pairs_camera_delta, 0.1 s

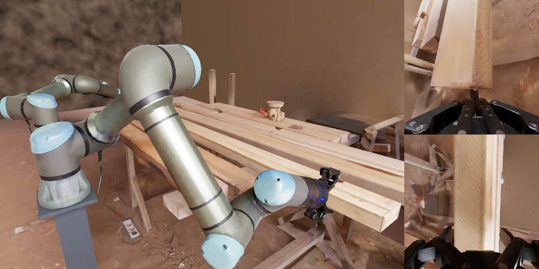R 385 178 718, 78 20 60, 30 -95 -8, 88. L -603 -222 2152, 75 61 26, -56 79 -25, 1. Camera 463, 0 -94 -34

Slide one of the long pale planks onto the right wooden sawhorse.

R: position x=+3 y=-1 z=+1 rotation rx=-0.1 ry=+0.1 rz=-0.2 grip=-1 | L: position x=+6 y=+3 z=+0 grip=-1
